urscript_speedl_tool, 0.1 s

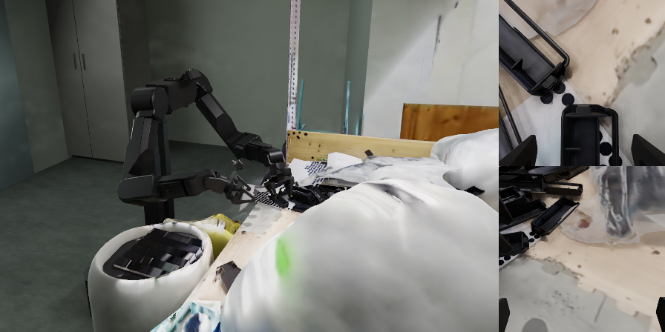R 3 670 1533, 89 42 16, 17 -1 -98, 99. L 136 748 1682, 21 86 -46, -91 0 -41, 64. Camera 795, 0 34 94, 100 0 0

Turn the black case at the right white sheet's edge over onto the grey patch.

speedl(in_tool([0.000, 0.000, 0.000, 0.00, 0.00, 0.00]), a=5) # right
rq_move(2) # right
speedl(in_tool([-0.044, 0.013, 0.038, 0.01, -0.08, 0.08]), a=5) # left
rq_move(91) # left
